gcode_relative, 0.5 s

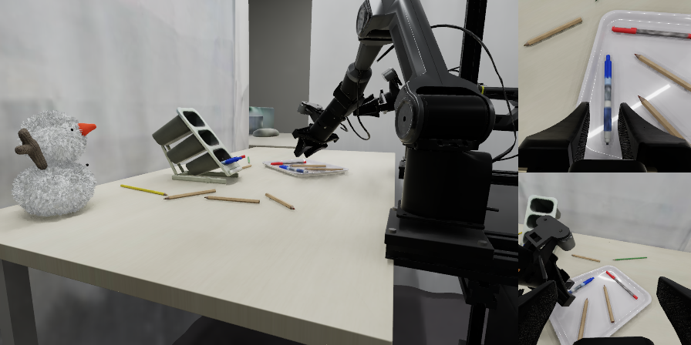R 178 -275 197, 97 13 -22, 16 -98 15, 100. L 314 -169 68, 63 -29 -72, -52 -85 -12, 30. Camera 43 771 181, 40 -90 -18, -91 -40 0

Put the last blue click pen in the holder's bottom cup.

T2 G91 G1 X-0.7 Y-0.6 Z-28.7 A0.0 B0.0 C0.0 S30.4
